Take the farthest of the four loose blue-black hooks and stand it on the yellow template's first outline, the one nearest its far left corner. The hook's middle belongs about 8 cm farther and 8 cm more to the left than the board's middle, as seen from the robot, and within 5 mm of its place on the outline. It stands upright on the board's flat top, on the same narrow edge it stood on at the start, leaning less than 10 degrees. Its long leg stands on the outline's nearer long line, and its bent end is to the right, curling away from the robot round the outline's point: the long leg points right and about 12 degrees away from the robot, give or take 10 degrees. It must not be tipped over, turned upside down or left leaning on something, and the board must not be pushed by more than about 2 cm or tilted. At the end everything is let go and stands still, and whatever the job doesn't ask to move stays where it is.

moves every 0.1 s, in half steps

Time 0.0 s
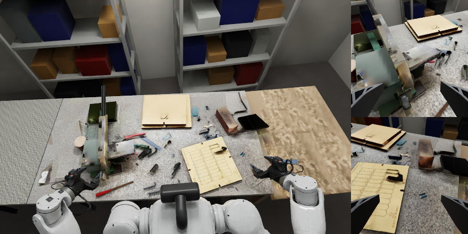C557 R596749344464560572590503543089e597714222 L389745332524558578595504468090e412749226

R493504509498496496500
R486508519497490494500
R466518541493478485500
R454528560490468477500
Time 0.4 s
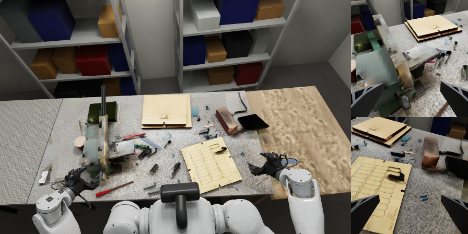C557 R591752350462565566585497552089e604712231 L389745332524558578595504468090e412749226

R439532574487460473500
R436536582487458471500
R431536586487454469490
R431536586487454469490
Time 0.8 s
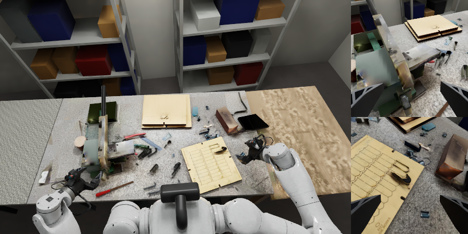C557 R579759366461579547563486576083e618707259 L389745332524558578595504468090e412749226

R430536584487454471486
R432538584485456470491
R432538584485456470487
R432538584487456471491
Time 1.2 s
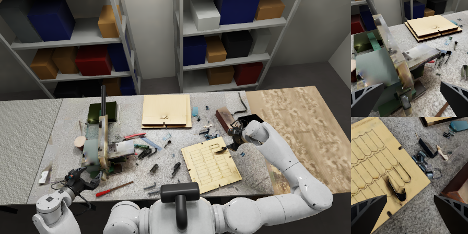C557 R566767383468591526532484593066e617703295 L389745332524558578595504468090e412749226

R432542584487456471487
R434546582487456469491
R436546582487458469490
R436546580487458469494
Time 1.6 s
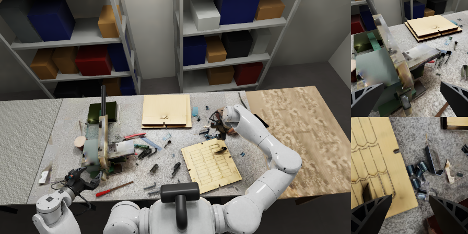C557 R553776400484598509498490599053e600702324 L389745332524558578595504468090e412749226

R445546573489462471500
R452546562488466475500
R464542545492478483500
R470534535495488487500
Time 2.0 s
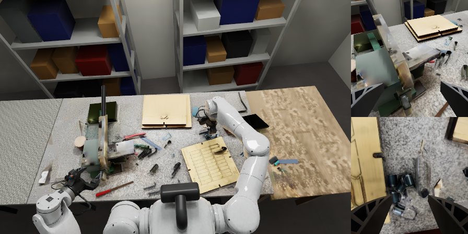C557 R544785412498600501476498597051e578703341 L389745332524558578595504468090e412749226

R486526523497494494500e442504522
R489518513e463498512
R501504510
R498500504
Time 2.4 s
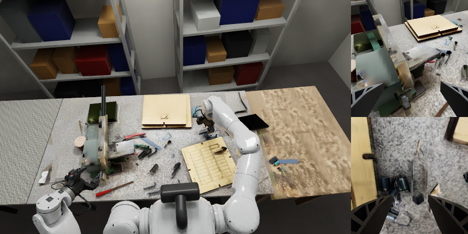C557 R543788414500600500475500597051e570704343 L389745332524558578595504468090e412749226

hold
hold
R492504501500500500487
R484508498500500500487
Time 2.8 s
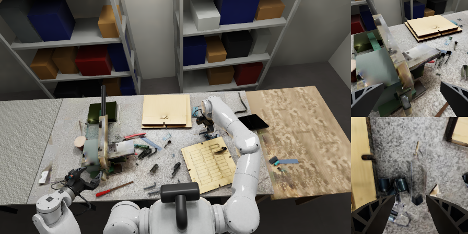C557 R542788414500600500475500597043e570704343 L389745332524558578595504468090e412749226

R484522496500498500473
R486534497500498500479
R492538497500498500489
R498536498
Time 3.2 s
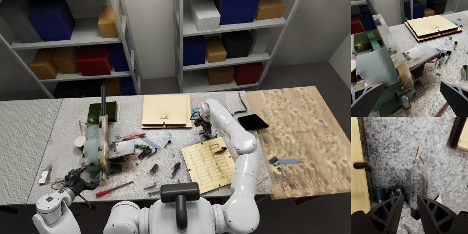C557 R539794414500600500474499596019e568707344 L389745332524558578595504468090e412749226

R502530498
R500526500e486504503
R500518500e488500503
R504508502
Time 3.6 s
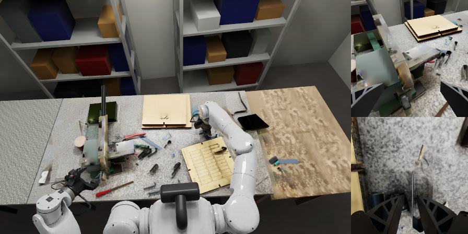C557 R540799413500600500473500596019e566708344 L389745332524558578595504468090e412749226

R500502502500500500482
R498502500500500500482
R498502500500500500494
hold
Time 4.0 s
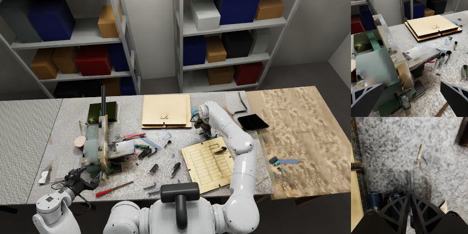C557 R539798414500600500474500596002e566708344 L389745332524558578595504468090e412749226

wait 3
R500492498
R500482498
R498466496
R499456494
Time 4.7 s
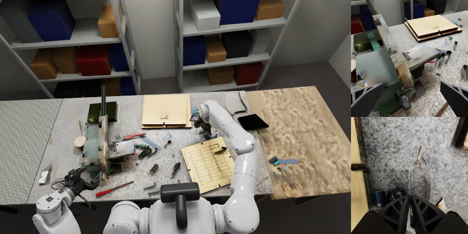C557 R539796413500600500474500596002e567706344 L389745332524558578595504468090e412749226

R497462490
R495472487
R495486489
R498492496
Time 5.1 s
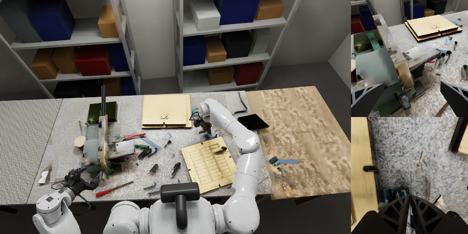C557 R538790412500600501474499596002e570703343 L389745332524558578595504468090e412749226

R500496498
R500496500
R500496500
R500496500
R500496498
R500496498
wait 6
R495498489
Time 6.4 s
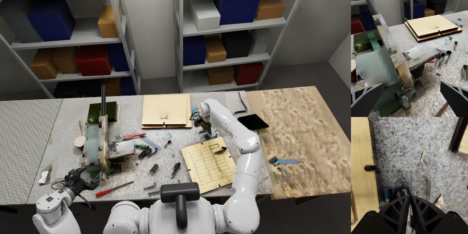C557 R538790411500600500474500596002e571702343 L389745332524558578595504468090e412749226

R490498479
R478496458500498500499
R470496441
R466498432500496500499
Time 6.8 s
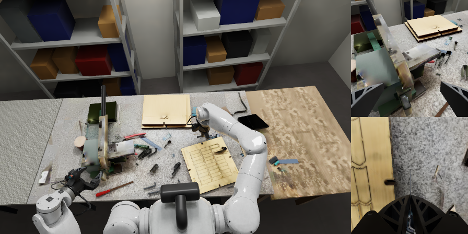C557 R534789403500600500474500596002e576700341 L389745332524558578595504468090e412749226

R469500431
R469502431500496500499
R467502430500494502499
R466504432
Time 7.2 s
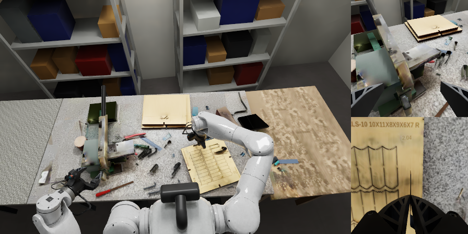C557 R527789387500600499471501596002e582698339 L389745332524558578595504468090e412749226

R470506437
R475510449
R480512460
R489512473e498496500
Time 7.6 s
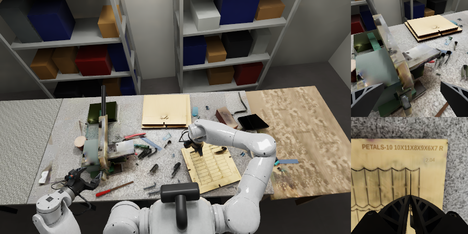C557 R522791377500600499471501596002e583698338 L389745332524558578595504468090e412749226

R494510483e498494502
R498506498
hold
hold
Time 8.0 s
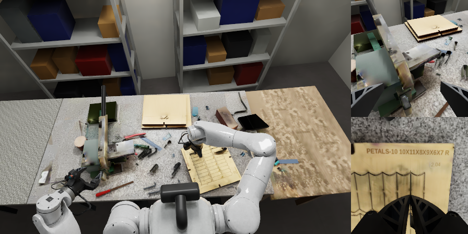C557 R522792375500600499471500596002e583698338 L389745332524558578595504468090e412749226

hold
hold
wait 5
R502504498
R502510496
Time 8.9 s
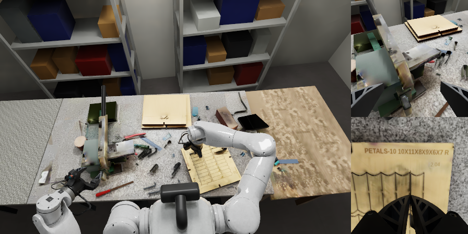C557 R522792376500600500471500596002e583698338 L389745332524558578595504468090e412749226

R502512496
R502510496
R500506498
R500504500
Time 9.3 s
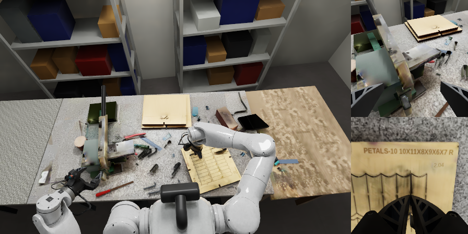C557 R522794375500600500471500596002e583699338 L389745332524558578595504468090e412749226

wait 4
R502502500502500498522
R502502500502500498522
R500496498500500500522
R498492498500500500509
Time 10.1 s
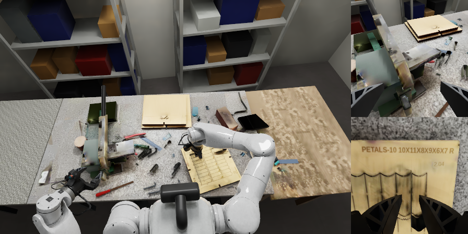C557 R522795375500600500471500596027e583699338 L389745332524558578595504468090e412749226

R498476498500500500507
R498460500
R500442502500500502510
R500430500500500502509
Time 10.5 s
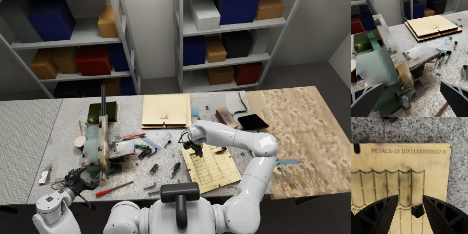C557 R522786375500600500471500596038e584695337 L389745332524558578595504468090e412749226

R498434502500500500514
R498442502500500500510
R498460500500500500505
R498472498
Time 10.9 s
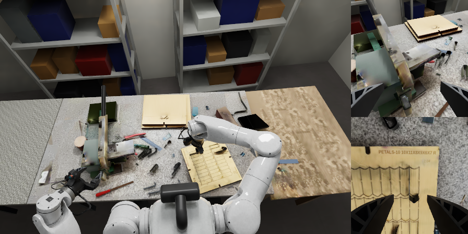C557 R522777376500600500471500596049e585690336 L389745332524558578595504468090e412749226

R500486496
R500492498e500486496
R500494498e498486498
R500494502
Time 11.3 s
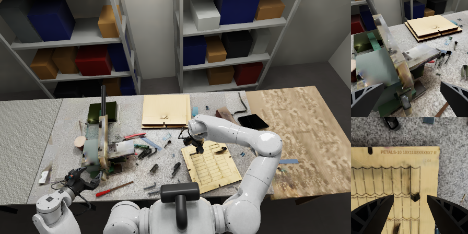C557 R522776375500600500471500596049e585688335 L389745332524558578595504468090e412749226

R500496500
hold
R500496500
R498496500
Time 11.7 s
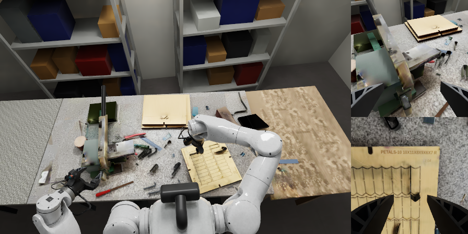C557 R522776375501600500471500596049e584688335 L389745332524558578595504468090e412749226

R498496500
hold
hold
hold
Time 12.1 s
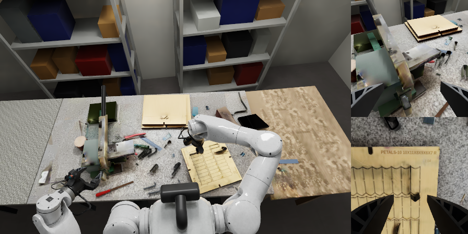C557 R522776375500600500471500596049e584688335 L389745332524558578595504468090e412749226

hold
hold
hold
hold
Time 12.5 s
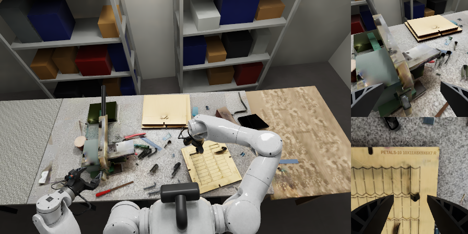C557 R522776375500600500471500596049e584688335 L389745332524558578595504468090e412749226

done
